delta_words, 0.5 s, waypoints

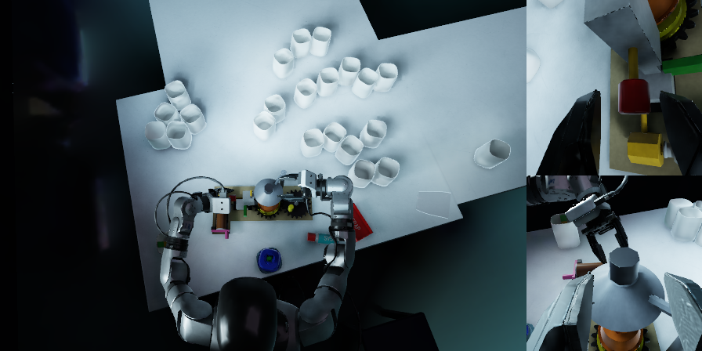R 50 930 287, -96 26 8, 8 -1 100, 49. L -111 1050 289, 70 63 34, 2 46 -89, 41. Camera 1150, 0 94 33, 100 0 0

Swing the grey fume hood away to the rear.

R left 40 down 15 away 1 tipaway 0 close 1 L left 47 up 36 near 22 tipaway 0 open 1
